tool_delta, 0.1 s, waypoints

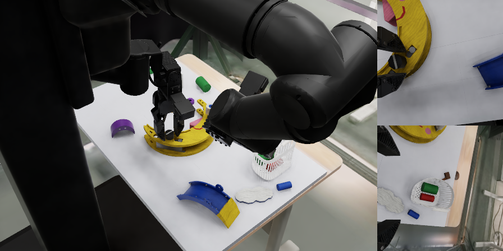R 165 722 706, 34 82 46, 80 1 -60, 108. L -55 826 855, -1 100 0, -89 -1 -45, 41. Camera 898, 0 68 73, 100 0 0

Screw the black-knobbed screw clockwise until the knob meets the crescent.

R500499500500500499500 L499498500501500500501
